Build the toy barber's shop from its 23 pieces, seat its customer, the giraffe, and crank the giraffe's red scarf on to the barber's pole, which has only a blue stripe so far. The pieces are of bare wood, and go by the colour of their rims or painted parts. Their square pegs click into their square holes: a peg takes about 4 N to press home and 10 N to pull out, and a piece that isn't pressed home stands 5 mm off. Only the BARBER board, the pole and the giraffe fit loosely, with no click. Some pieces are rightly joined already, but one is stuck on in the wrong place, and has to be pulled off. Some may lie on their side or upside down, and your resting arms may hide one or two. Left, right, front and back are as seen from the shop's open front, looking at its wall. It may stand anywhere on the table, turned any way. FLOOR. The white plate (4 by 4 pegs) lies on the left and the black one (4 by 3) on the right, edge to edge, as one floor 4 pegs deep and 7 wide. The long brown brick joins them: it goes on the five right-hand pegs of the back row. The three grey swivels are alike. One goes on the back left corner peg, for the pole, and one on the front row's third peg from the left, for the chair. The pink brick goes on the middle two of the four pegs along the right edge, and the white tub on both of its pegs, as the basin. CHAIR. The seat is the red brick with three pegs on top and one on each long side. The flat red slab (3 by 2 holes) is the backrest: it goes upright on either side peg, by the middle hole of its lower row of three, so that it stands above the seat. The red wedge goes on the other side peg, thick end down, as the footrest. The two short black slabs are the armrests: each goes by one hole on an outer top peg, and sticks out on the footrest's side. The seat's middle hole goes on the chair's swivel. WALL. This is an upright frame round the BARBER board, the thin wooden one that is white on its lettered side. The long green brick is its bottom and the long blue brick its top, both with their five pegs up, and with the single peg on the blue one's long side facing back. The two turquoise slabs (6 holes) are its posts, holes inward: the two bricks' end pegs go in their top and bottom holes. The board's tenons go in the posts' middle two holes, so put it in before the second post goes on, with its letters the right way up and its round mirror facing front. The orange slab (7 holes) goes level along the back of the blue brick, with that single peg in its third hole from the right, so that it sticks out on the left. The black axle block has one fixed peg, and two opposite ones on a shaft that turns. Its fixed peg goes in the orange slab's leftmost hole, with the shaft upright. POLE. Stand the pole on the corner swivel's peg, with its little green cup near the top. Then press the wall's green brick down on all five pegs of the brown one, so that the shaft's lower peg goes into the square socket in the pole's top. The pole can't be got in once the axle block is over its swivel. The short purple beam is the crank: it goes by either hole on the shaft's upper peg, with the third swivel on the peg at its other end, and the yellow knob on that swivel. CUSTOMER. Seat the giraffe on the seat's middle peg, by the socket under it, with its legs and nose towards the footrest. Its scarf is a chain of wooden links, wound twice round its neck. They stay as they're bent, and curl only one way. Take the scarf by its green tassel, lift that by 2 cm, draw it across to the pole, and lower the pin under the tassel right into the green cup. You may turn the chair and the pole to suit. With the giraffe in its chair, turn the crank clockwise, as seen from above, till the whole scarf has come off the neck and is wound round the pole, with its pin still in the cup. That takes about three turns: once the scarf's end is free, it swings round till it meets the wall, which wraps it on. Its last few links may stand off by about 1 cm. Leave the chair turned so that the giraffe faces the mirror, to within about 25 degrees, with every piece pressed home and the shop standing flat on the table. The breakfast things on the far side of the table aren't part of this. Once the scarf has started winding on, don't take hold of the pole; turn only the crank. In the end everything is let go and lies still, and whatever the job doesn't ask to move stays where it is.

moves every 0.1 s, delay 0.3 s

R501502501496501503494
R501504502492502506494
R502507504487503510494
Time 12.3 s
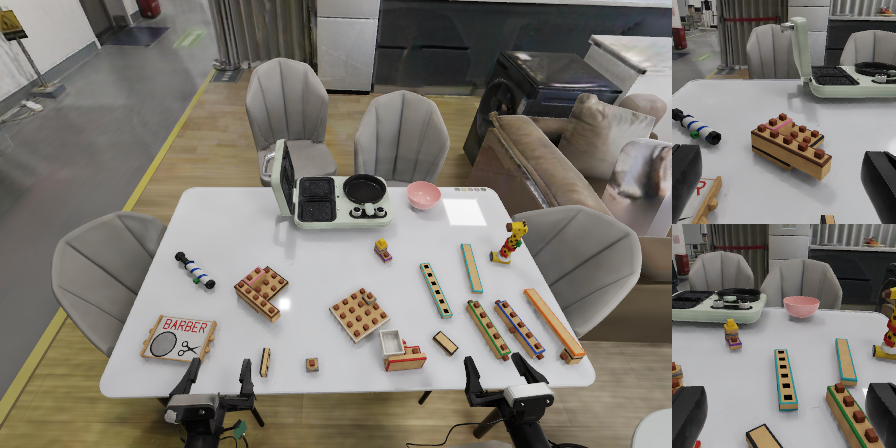C547 R590676319489509599599498511084 L449674314499506600600502501084

R502505505485504512500
R502500506484505514500
R501498506484506515500
R501499506483506515500
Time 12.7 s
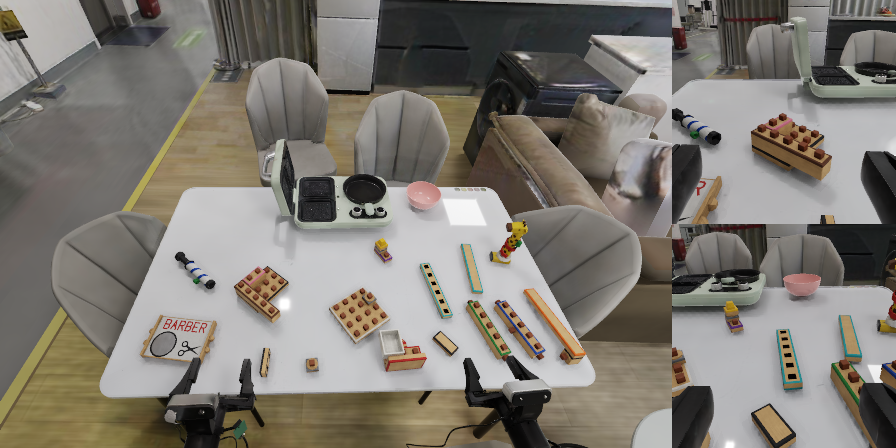C547 R590681319490519598599506509077 L449674314499506600600502501084

R500499506483507515500
R499500506483507515500
R499501507483507515500
R498501507484507515500
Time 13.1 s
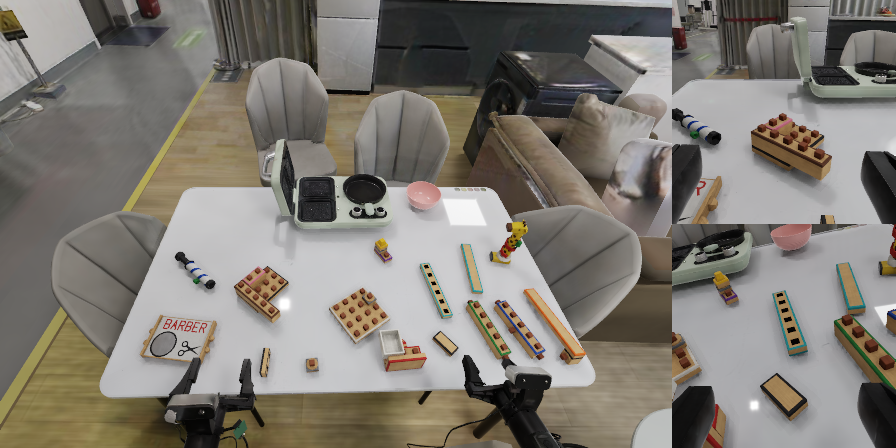C547 R590685320491541591597524498076 L449674314499506600600502501084

R497501507483508515500
R496501506483508515500
R495501506483508515500
R494502506483508515500
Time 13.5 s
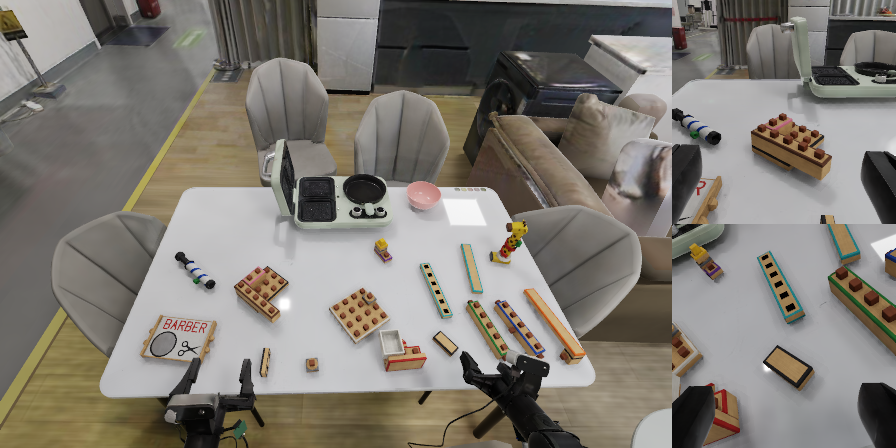C547 R589688321491558581591537484076 L449674314499506600600502501084

R493503506483508515500
R492503506482508515500
R491503506482508515500
R490503505482509516500
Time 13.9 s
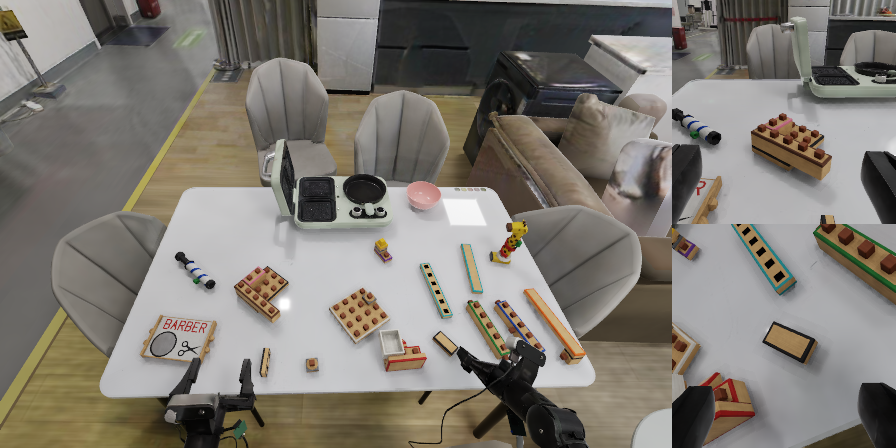C547 R587690322488572569582546467076 L449674314499506600600502501084

R490503505482509516500
R489503504481509516500
R488502504481508516500
R487502504481508516500
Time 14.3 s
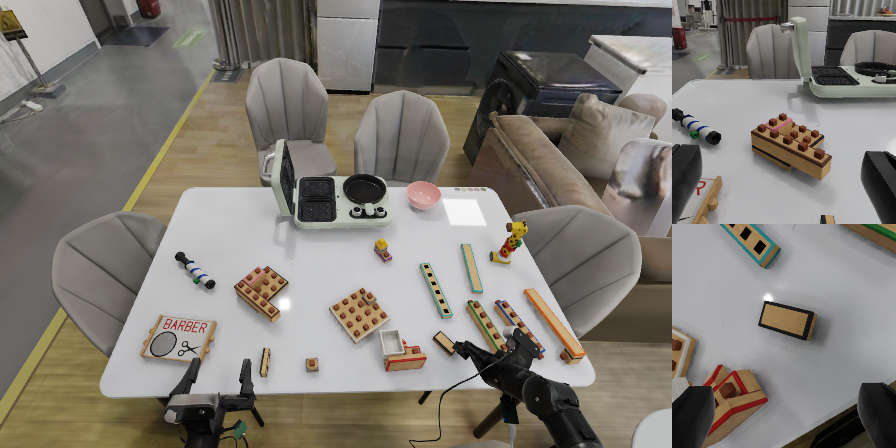C547 R585692324483581557572549451076 L449674314499506600600502501084

R486502503480508516500
R485502503480508516500
R484501502480508517500
R483500502480508517500
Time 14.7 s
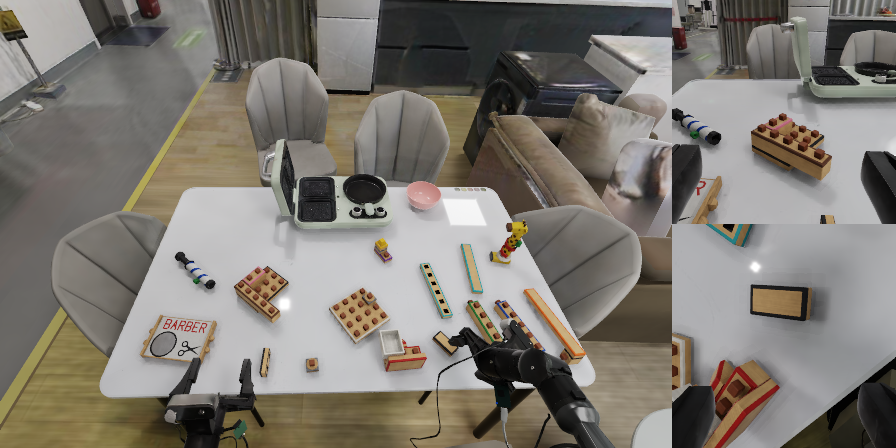C547 R582695326476588542558547434076 L449674314499506600600502501084

R482499501480508518500
R482498501479508518500
R482497501479508518500
R481496500479507519500
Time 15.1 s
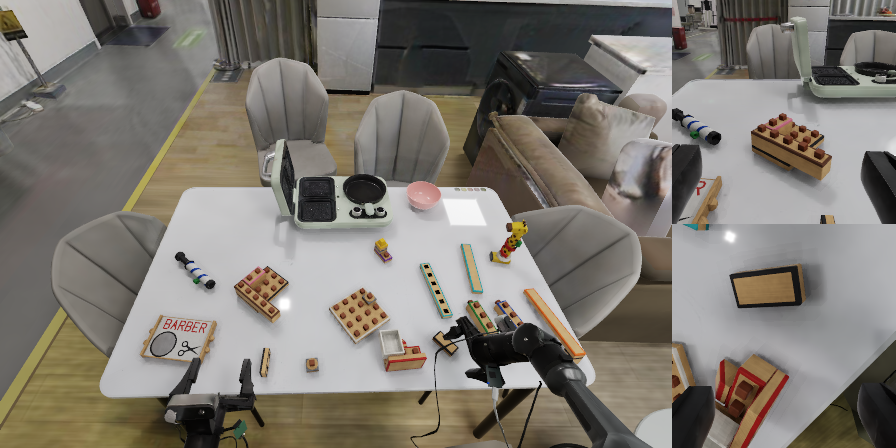C547 R580698329468591526543538418076 L449674314499506600600502501084

R480495500479507519500
R480494500479507520500
R480492500479507520500
R480491498481505519500
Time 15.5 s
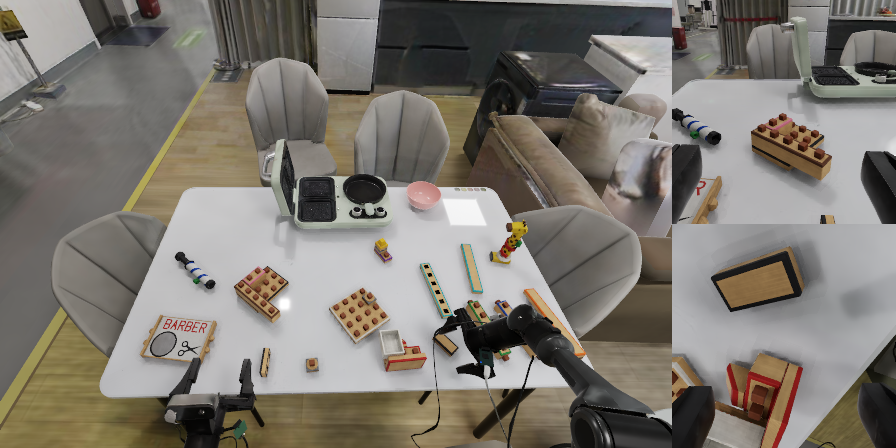C547 R577701333458590513527526407076 L449674314499506600600502501084

R480490496484503517500
R480488494487501515500
R482485492491499513500
R482484491493498512500
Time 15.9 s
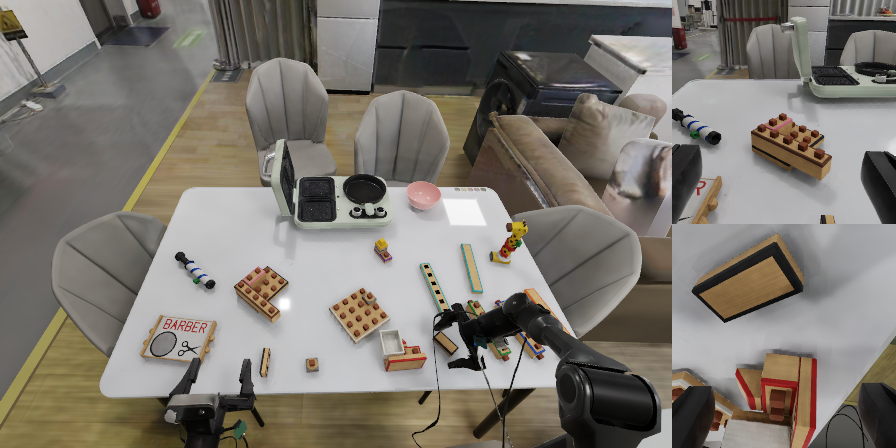C547 R574704336448585502513510401076 L449674314499506600600502501084

R481485490494497511500
R481486489494497511500
R481485489494497511500
R482483490496496510500
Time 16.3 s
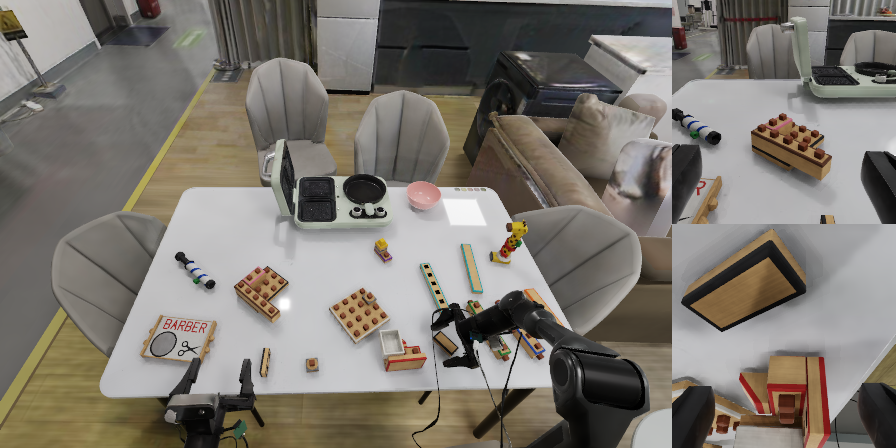C547 R573707337444583499508504400076 L449674314499506600600502501084

R483482490496496510500
R485481489497496509500
R485480489497495509500
R485480489497495509500
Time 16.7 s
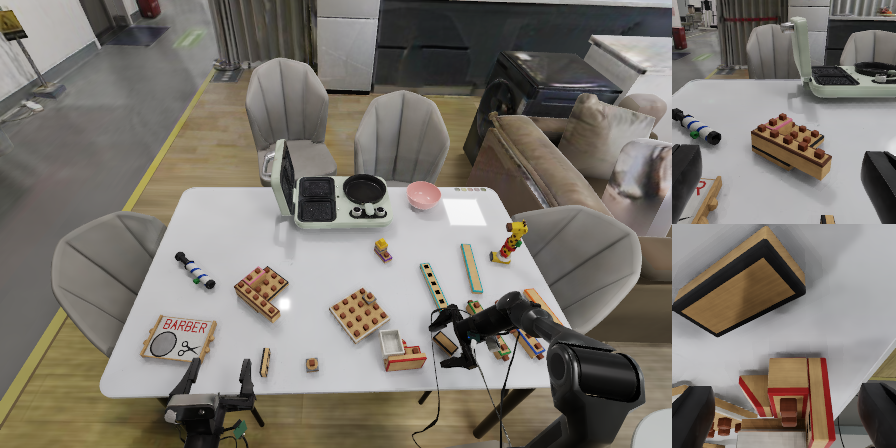C547 R572708338443582497507501400076 L449674314499506600600502501084

R485480488497495509500
R486481488497495508500
R489484488497495507500
R492488490497496505500
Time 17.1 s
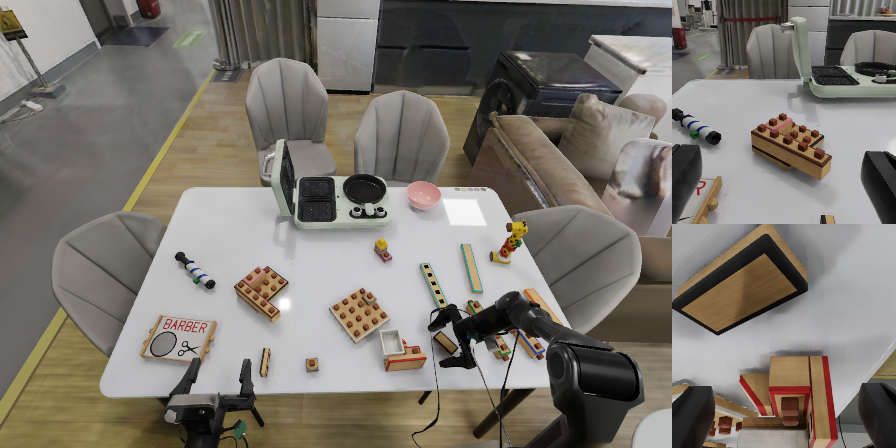C547 R571707338441581497506501400076 L449674314499506600600502501084

R494492491497497504500
R496495494498498503500
R497497496
R498499498
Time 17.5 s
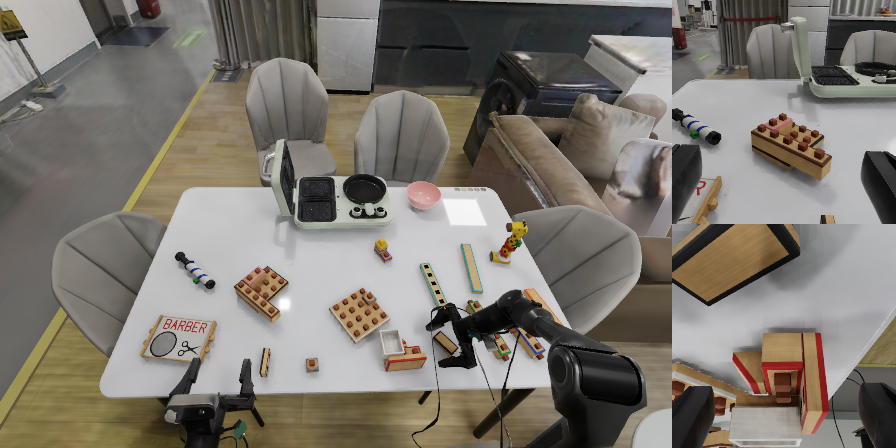C547 R569704336438578495509500400076 L449674314499506600600502501084

hold
hold
hold
R495507500
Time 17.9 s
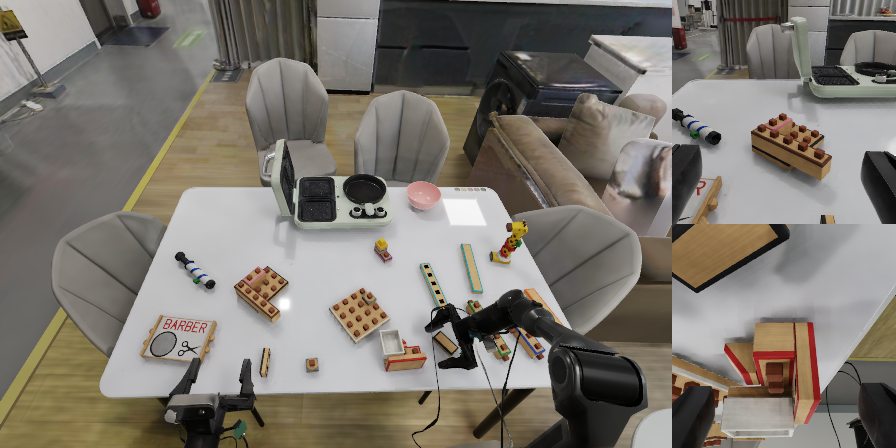C547 R568703335437577493510499401076 L449674314499506600600502501084

R489513499
R484521499500499500500
R483527498
R486525498
R489522498
R491520498
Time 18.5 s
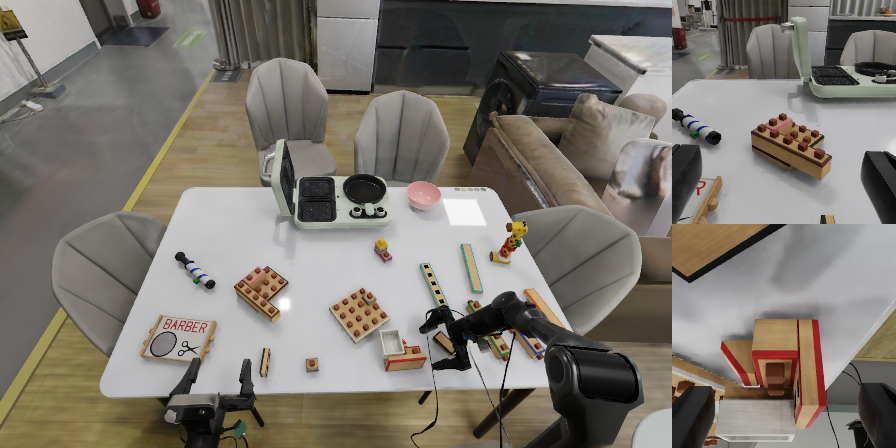C547 R564706335436577493512500401076 L449674314499506600600502501084

R493518498
R494516497
R495514497
R497511497
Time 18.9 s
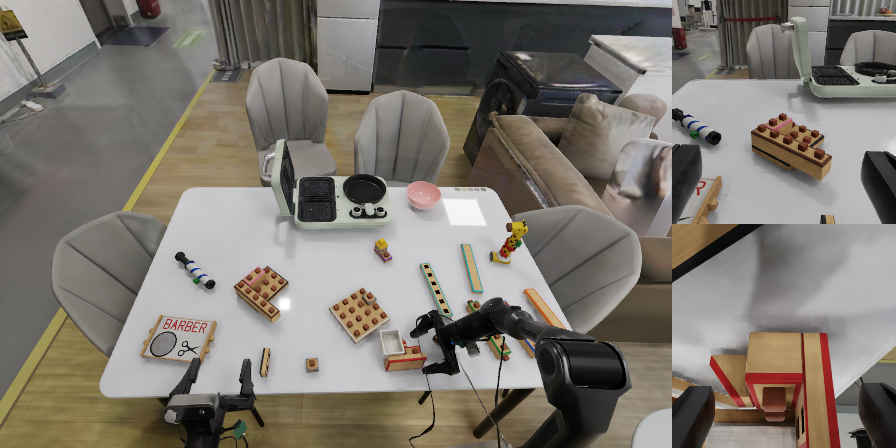C547 R560711334436577493512501401076 L449674314499506600600502501084

R498511497
R498512496
R497513496
R498511496
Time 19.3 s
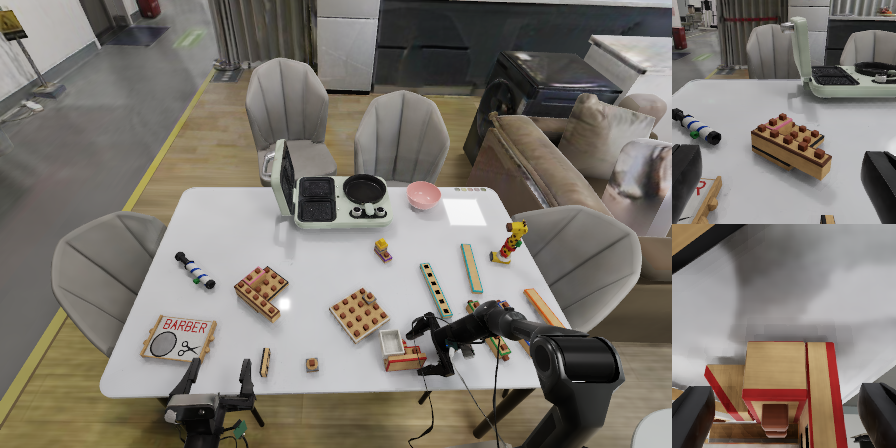C547 R558714334436577493512501401076 L449674314499506600600502501084

R500509496
R501507496
R502507496498500499460
R502507496498500499460
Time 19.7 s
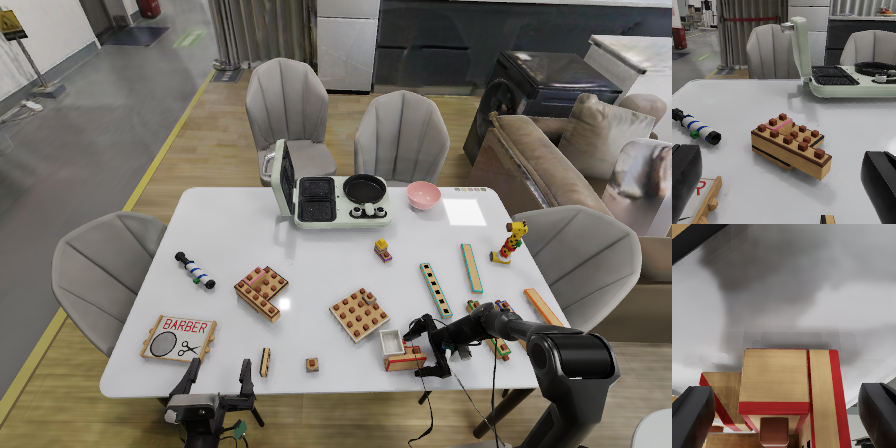C547 R556715334436577493511501401076 L449674314499506600600502501084

R502506496498500499473
R502505497498500499487
R502505497498500499487
R501505497499500499487
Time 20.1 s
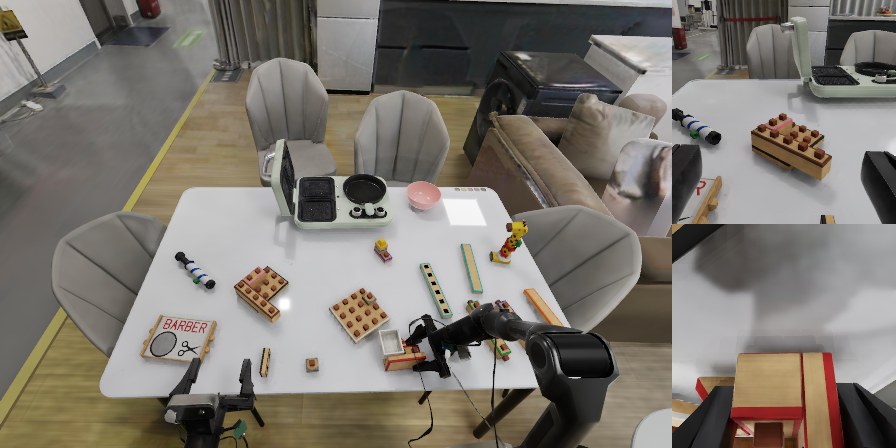C547 R556716334436576493511501401048 L449674314499506600600502501084

R501504497
R501504497
R502504497
R502504497
R502504497
R502504497
R502504497
R501504497
R501504497 L505498501496503498500
R502504497 L510497502493505496500
R502504497 L517494504488508493500
R502504497 L521485505486510491500
R501504497 L525478507485511489500
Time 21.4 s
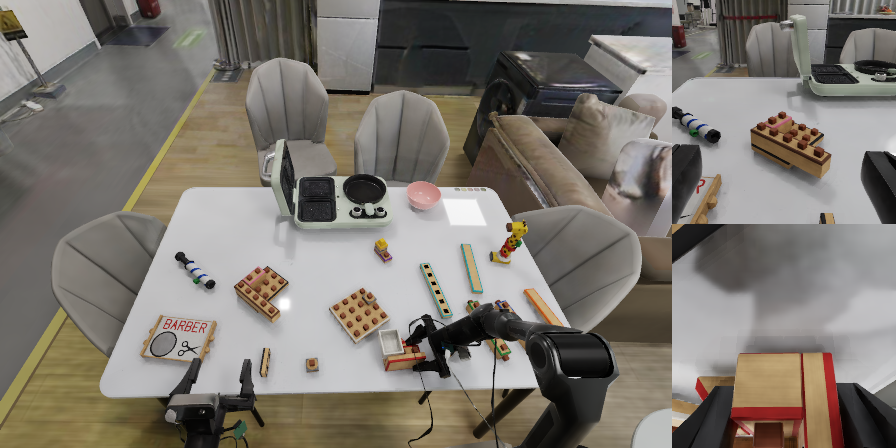C547 R556716334436576493511501401047 L450676314500510599600502499084

R501504497 L527477508483511489500
R502504497 L529479509481510490500
R502504497 L530480510480509491500
R502504497 L533481511480508492500
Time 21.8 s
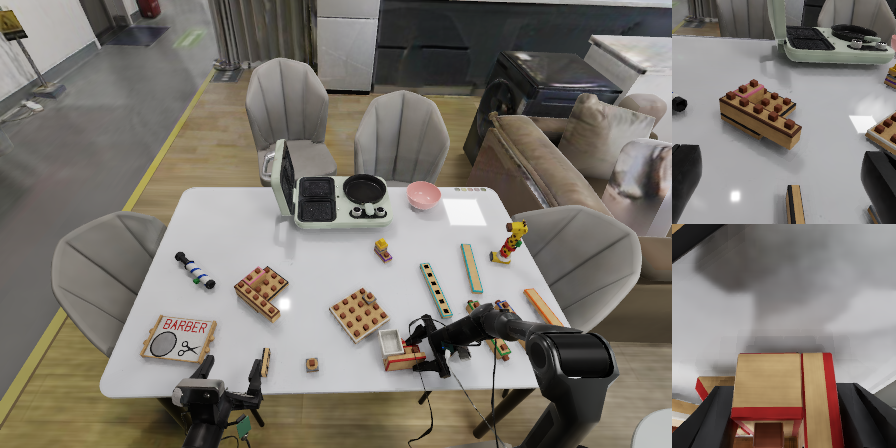C547 R556716334436576493511501401047 L456675315511526596599493491084

R501504497 L535482511479507493500
R501504497 L540483511478505495500
R502504497 L542485512478503498500
R502504497 L542487512480501502500
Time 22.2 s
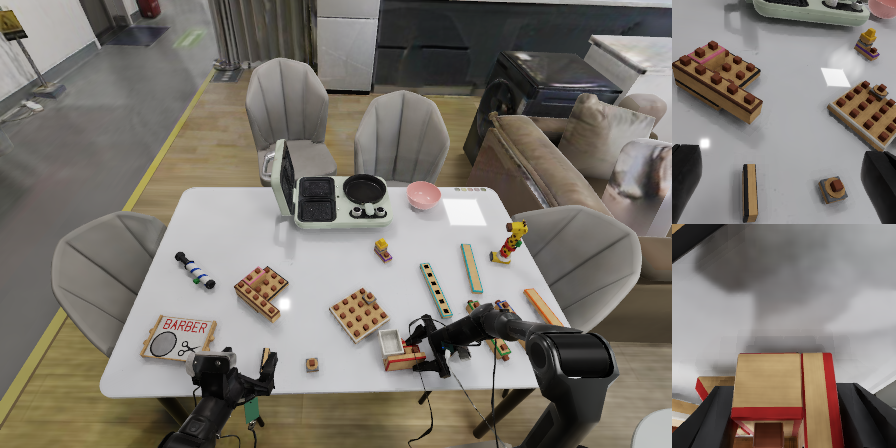C547 R556716334436576493511501401047 L465673318523547585597481484084

R502504497 L542490511482500504500
R501504497 L535491508487499504500
R501504497 L534493506489498505500
R502504497 L536494504490497507500
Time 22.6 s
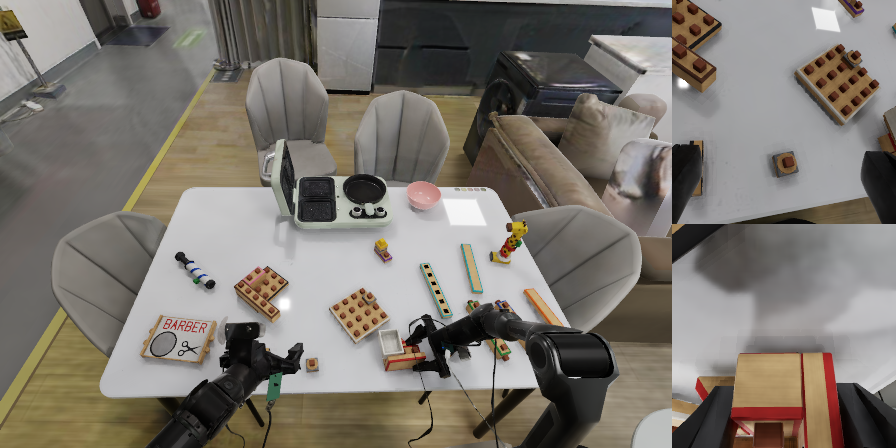C547 R556716334436576493511501401047 L480672322528570566596474487084

R502504497 L538494503491496508500
R502504497 L538495501493495509500
R501504497 L537496498495495509500
R501504497 L536496497496494509500
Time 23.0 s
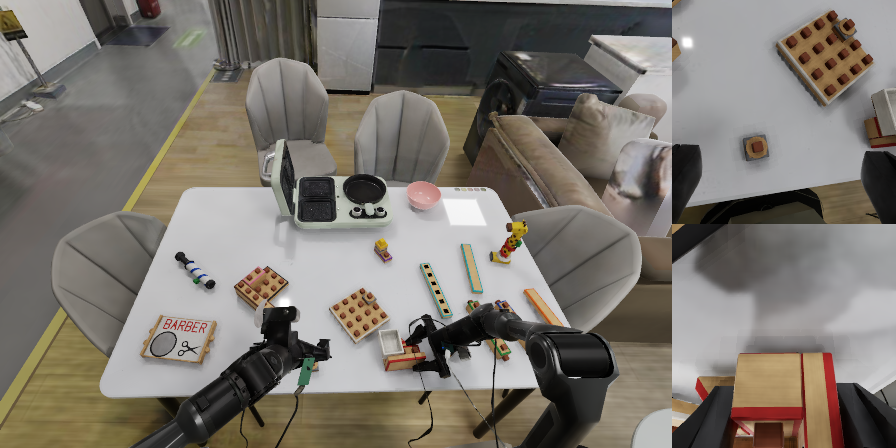C547 R556716334436576493511501401047 L492674324524580556597478491084

R502504497 L521492499499495507500
R502504497 L521491501501494506500
R502504497 L524491503502494507500
R501504497 L530492504502493507500
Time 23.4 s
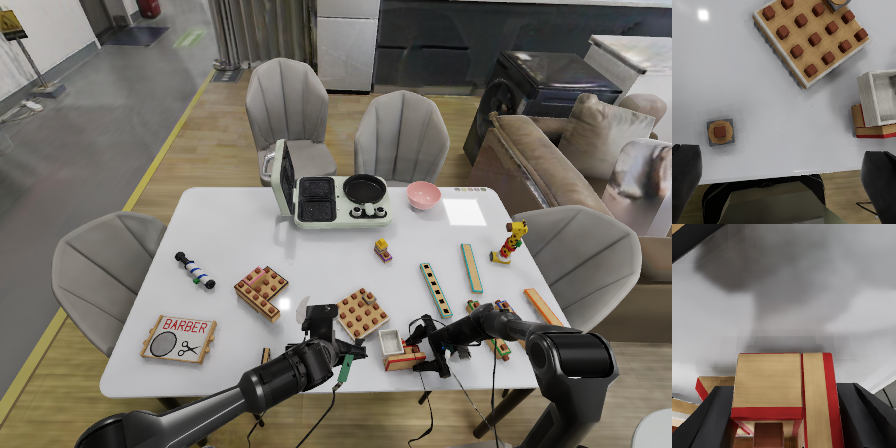C547 R556716334436576493511501401047 L508678323514587547599486496084

R501504497 L530493509503493506500
R502504497 L529493513504492505500
R502504497 L528492515505492505500
R502504497 L526493516505492504500
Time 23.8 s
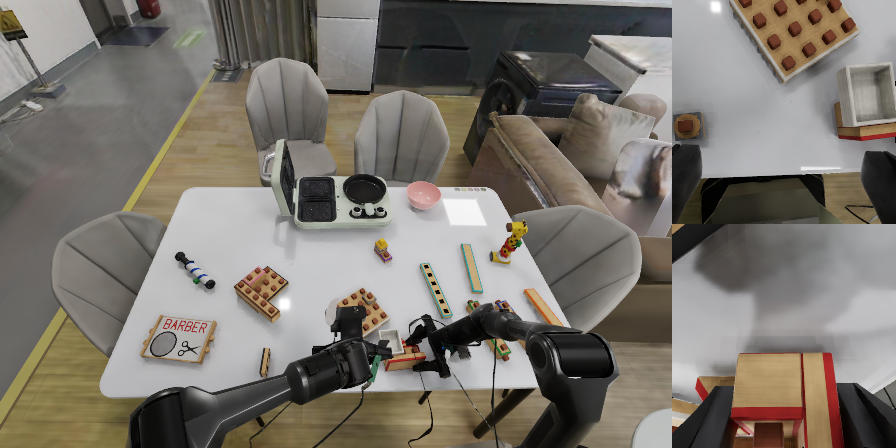C547 R556716334436576493511501401047 L520682324507589546600492501084

R501504497 L522492515505493504500
R501504497 L515489513505493503500
R502504497 L510484511505494503500
R502504497 L502478508505495502500
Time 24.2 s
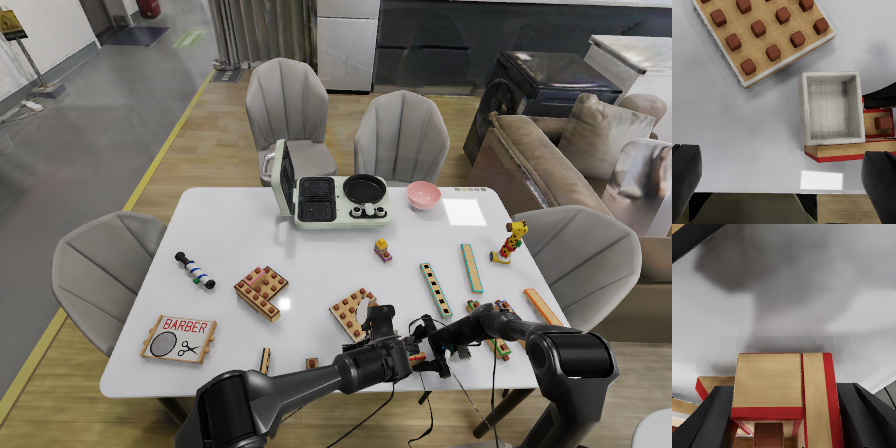C547 R556716334436576493511501401047 L532688328503589546600494505084

R502504497 L499476507506495501500
R501504497 L498475506506495501500
R501504497 L498474506506495501500
R502504497 L497473506505496501500
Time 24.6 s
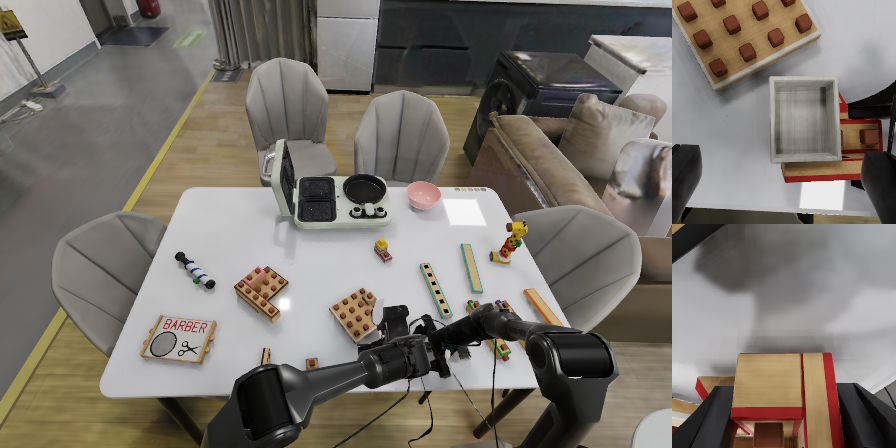C547 R556716334436576493511501401047 L539693331499589546600497508084

R502504498 L496472506505496501500
R502504498 L496471506506496501500
R501504497 L495471506506496501500
R501504497 L495470505506496501500
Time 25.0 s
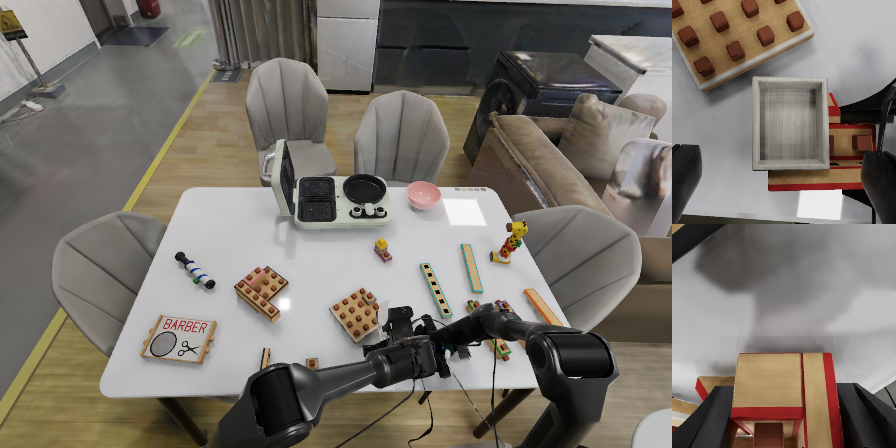C547 R556716334436576493511501401047 L542696333498589546599497510084

R502504497 L492468504505496501500
R502504497 L491466503505496501500
R502504497 L489465503506497501500
R502504497 L489464503506497501500
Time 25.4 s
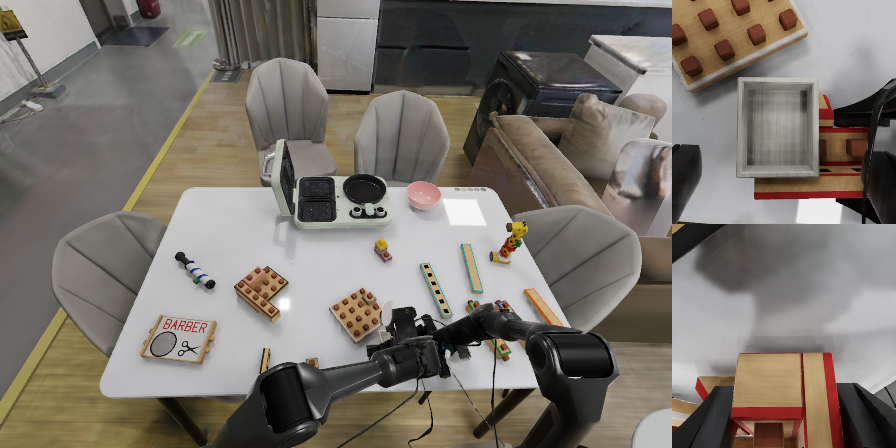C547 R556716334436576493511501401047 L544698333497589546599498511084

R501504497 L489465503505497501500
R501504497 L489465503505497500500
R502504497 L489468502505497500500
R502504498 L491476501503497500500
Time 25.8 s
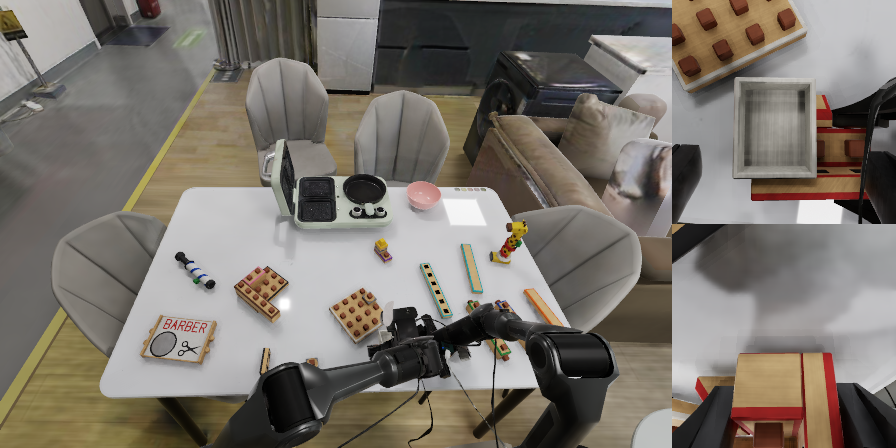C547 R556716334436576493511501401047 L544698333496589546599498511084

R502504497 L493486501
R502504497 L496495500
R501504497 L498500500
R501504497
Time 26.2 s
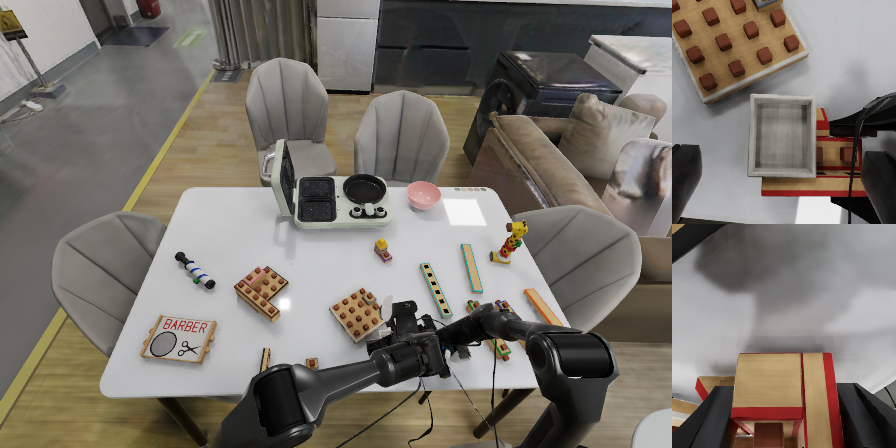C547 R556716334436576493511501401047 L542690334496587550599497513084

R502504497
R502504497
R502504497 L501509501
R501505497 L502517502499500500500
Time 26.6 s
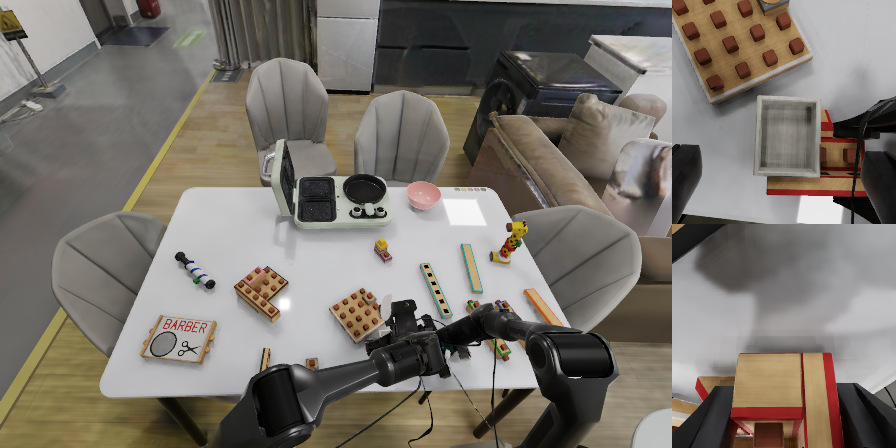C547 R556716334436576493511501401047 L542689334495587550599498514084

R501504497 L503527505498500500500
R502504497 L503534507
R502504497 L502533507
R502504497 L500529508
R502505497 L499524508499499500500
R502504497 L499521508
